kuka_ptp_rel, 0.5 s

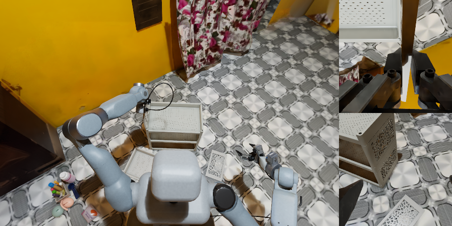R joints -134 50 110 123 53 -34 -52, 298 -437 526, 73 35 -59, 42 -91 -2, 101. L joints -80 -65 121 -95 8 -31 34, 595 180 555, 43 -1 -90, 2 100 0, 9. Camera -104 22 1591, 52 -1 -86, 1 -100 1

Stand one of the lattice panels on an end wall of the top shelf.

L: PTP_REL {A1 0.79, A2 -0.01, A3 0.11, A4 -0.18, A5 0.54, A6 0.80, A7 -0.32}
L: GRIP(0.0)
